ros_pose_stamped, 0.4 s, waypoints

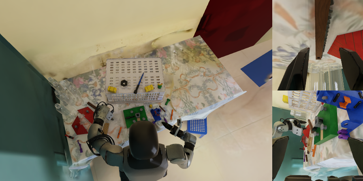R 201 -159 93, 61 77 -18, 6 -28 -96, 82. L 340 291 52, 29 39 -87, -80 59 0, 41. Camera -43 47 1163, 43 -3 -90, -6 -100 0
right_pose: {position: {x: 0.2009, y: -0.1593, z: 0.0926}, orientation: {x: -0.750, y: 0.171, z: -0.274, w: 0.577}}
right_gripper: {position: 0.0818}
left_pose: {position: {x: 0.3397, y: 0.2906, z: 0.0520}, orientation: {x: -0.435, y: 0.864, z: 0.115, w: 0.224}}
left_gripper: {position: 0.0414}

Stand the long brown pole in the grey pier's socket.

right_pose: {position: {x: 0.2008, y: -0.1592, z: 0.0925}, orientation: {x: -0.750, y: 0.171, z: -0.275, w: 0.577}}
left_pose: {position: {x: 0.3574, y: 0.3096, z: 0.0165}, orientation: {x: -0.431, y: 0.865, z: 0.115, w: 0.231}}
left_gripper: {position: 0.0409}
